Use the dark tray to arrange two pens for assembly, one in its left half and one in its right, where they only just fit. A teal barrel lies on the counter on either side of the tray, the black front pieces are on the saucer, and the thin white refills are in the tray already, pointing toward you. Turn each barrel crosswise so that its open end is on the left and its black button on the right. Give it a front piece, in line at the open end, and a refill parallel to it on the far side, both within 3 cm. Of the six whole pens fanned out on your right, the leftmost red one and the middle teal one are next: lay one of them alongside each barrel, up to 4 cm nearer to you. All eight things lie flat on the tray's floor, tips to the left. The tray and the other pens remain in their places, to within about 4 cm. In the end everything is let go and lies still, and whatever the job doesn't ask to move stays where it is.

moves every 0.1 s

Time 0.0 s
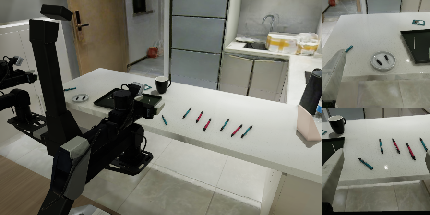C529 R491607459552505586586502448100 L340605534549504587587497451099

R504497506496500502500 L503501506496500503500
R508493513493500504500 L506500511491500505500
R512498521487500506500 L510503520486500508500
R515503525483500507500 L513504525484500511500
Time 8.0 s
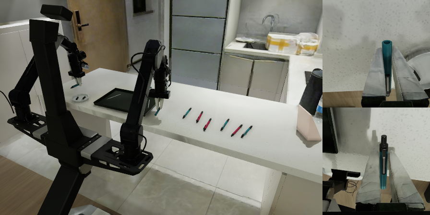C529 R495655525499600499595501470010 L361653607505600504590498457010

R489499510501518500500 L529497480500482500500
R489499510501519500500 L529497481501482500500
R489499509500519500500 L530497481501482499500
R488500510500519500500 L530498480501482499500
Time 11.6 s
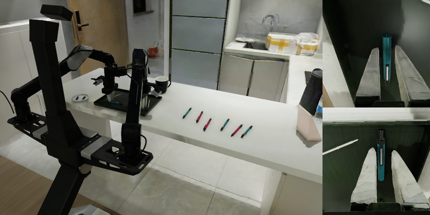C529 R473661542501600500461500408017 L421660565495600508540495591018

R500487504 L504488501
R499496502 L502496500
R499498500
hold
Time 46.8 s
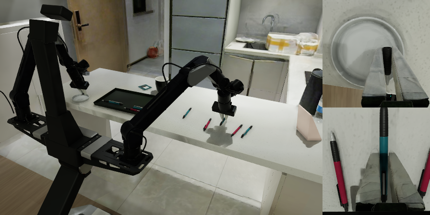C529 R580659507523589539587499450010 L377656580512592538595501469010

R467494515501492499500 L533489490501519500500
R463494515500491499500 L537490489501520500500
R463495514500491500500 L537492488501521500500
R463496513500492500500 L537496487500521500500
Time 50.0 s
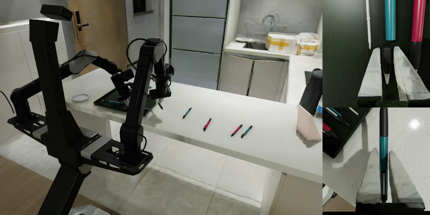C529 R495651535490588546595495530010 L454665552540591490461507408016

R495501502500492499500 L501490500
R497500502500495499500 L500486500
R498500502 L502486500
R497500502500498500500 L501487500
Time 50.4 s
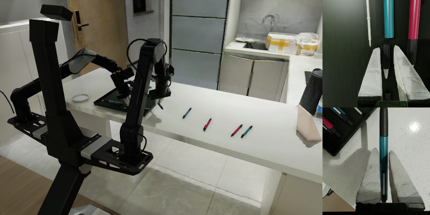C529 R494651535489588545593494535010 L453661552539591490461506408016

R497500502 L501488500
R497500502500498501500 L501489500
R498500502 L501489501
R499500501500498500500 L501489501
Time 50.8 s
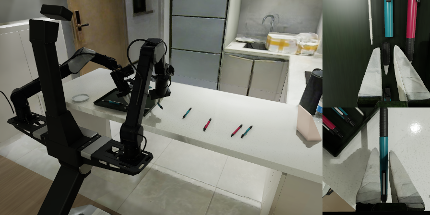C529 R493651535487588545593494537010 L453659552539591490461506408016

L501492501
L501494501
L501497500
hold
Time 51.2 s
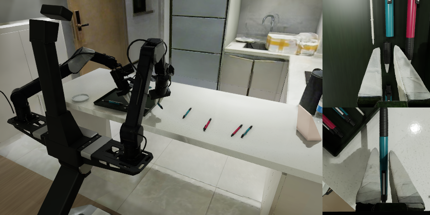C529 R493651535487588545592494538010 L454657552540591490461507408016

hold
L501498500
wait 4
R491499503500497500500 L492497503499500498500
R483498506500494500500 L484495506498501496500
R471498509501491500500 L473491510498500496500
R466498511501490499500 L467491515498499496500
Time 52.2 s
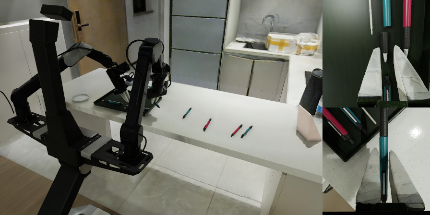C529 R486651538483588544589494546010 L448654554545589487460507409016

R463499512500490499500 L464490514497500496540
R464500512500490499500 L465491513497500496540
R465502512501490499500 L465491513497499496540
R465504512501490499500 L466490513497499495540
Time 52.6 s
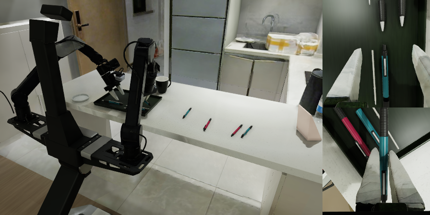C529 R472651542478588542582493557010 L436650558550585484460506409067

R464504512500490500500 L465490513497499495539
R464504512500490500500 L465490514497499495523
R465504512501490499500 L465490514497499496508
R464505512501490499500 L466490514497499496500
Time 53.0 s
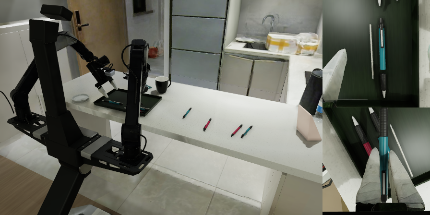C529 R460652546474588539574492567010 L425646562555581480460505408097

R464505512500490500500 L466490514497500495500
R464505512500490500500 L466490513497499495500
R465505512501490499500 L466490514497499495500
R464504512501490499500 L466490513497499495500
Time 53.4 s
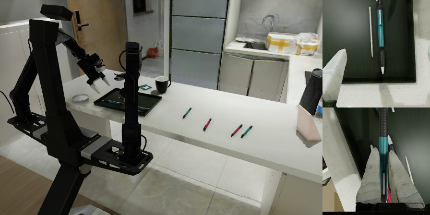C529 R447654550469588536565492576010 L413642567561575477460505409097

R464505512501490500500 L466490513497499496500
R464506512501490500500 L466490513497499496500
R465507512501490500500 L471491512496499495500
R464508512501490500500 L475492511496498495500
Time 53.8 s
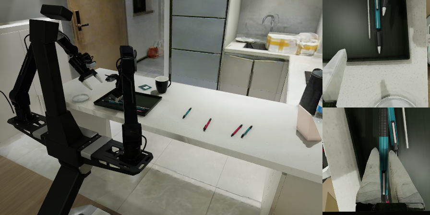C529 R432657554465588531552491585010 L400638571567569473460503408097

R466508512501491500500 L480494509497499495500
R467509512501491500500 L483495508497499495500
R474508509501491500500 L486496507497499496500
R481507507501493500500 L488498506497499496500
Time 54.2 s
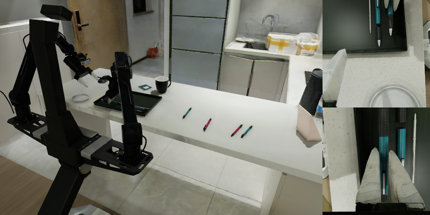C529 R421661558461588527541490591010 L394635573572563471460503408097

R491510505500496500500 L490499504497500495500
R496513503 L491500504496500495500
R499513501 L492500504496499495500
R500510500 L493500504496499495500
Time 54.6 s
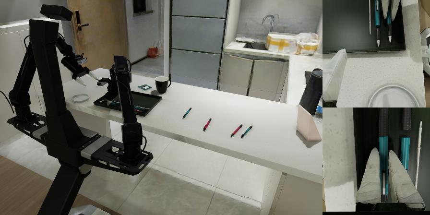C529 R419665559460588526539490592010 L391634574576557469460503408097

R501505500500501500508 L495500503497500496500
R501502500500501500508 L495501503497500497500
R501500500500500500506 L497502502
L498502502
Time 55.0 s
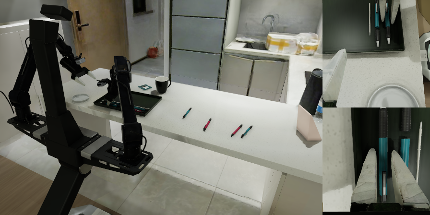C529 R419665559460588527539489592017 L390633575578553467460501408097

R501495499
R501490499
R501486500
R500484502
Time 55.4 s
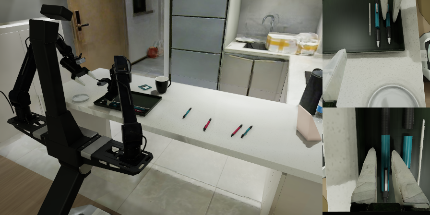C529 R419664558461588525539491592017 L390634575578553467460501408097

R500485503
R500487502
R500488501
R500488501
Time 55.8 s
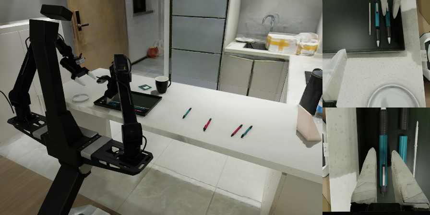C529 R419660558461588525539491592017 L390634575578553467460501408097

R499488502
R499490502
R499494502
R499497500
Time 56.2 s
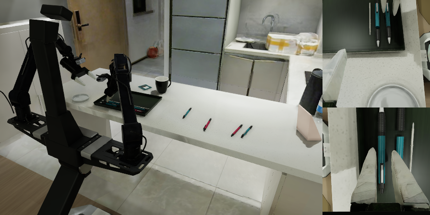C529 R419658559460588526539491592017 L390634575578553467460501408097

R499498501
R499498500
R500498500
hold
R500498501
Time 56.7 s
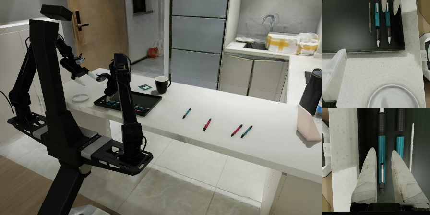C529 R419657558460588526539491592017 L390634575578553467460501408097

hold
hold
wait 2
R506495497500500500540
R511489494500500500540
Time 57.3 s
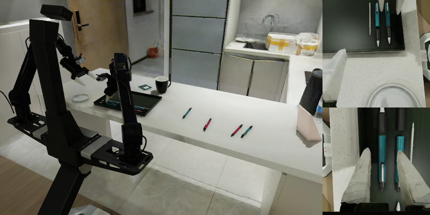C529 R419657558460588526539491592031 L390634575578553467460501408097

R519480491500500501540
R525476490500501501540
R529475489499501501537
R528475488499500501521
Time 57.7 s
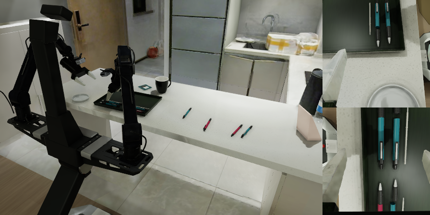C529 R428648554459587526538491592095 L390634575578553467460501408097

R527476487499500501507
R527476487
R526476487499501501500
R526476487
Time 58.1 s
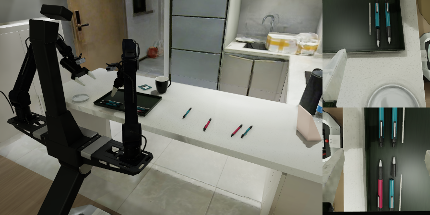C529 R437638549458587525539492592099 L390634575578553467460501408097

R526477487499501501500
R525477488499500502500
R521482491
R516487493
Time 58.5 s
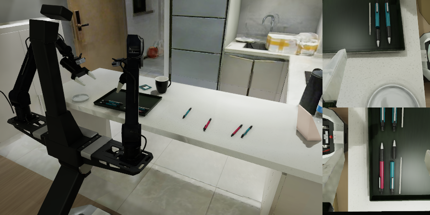C529 R444632545456587524539495592099 L390634575578553467460501408097

R508492497
R503496499
R502500500
R502501500
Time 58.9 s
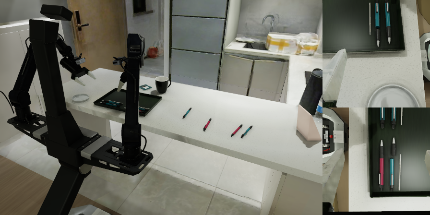C529 R446630545456587524539494592099 L390634575578553467460501408097

hold
hold
hold
hold
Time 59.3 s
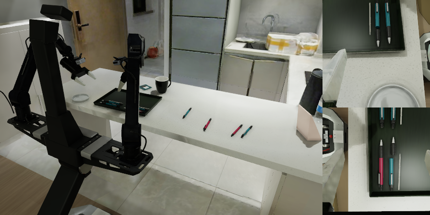C529 R446630545456587524539494592099 L390634575578553467460501408097

hold
hold
hold
hold
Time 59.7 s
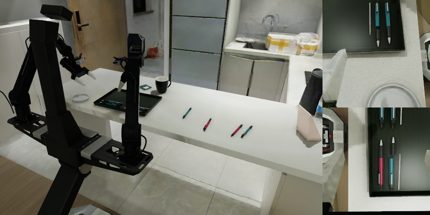C529 R447630545456587524539494592099 L390634575578553467460501408097

hold
hold
hold
hold
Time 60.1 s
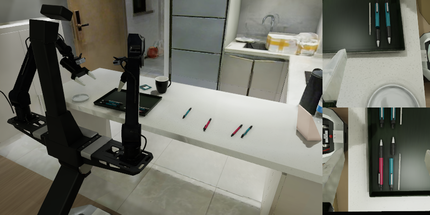C529 R447630545456587524539494592099 L390634575578553467460501408097

done
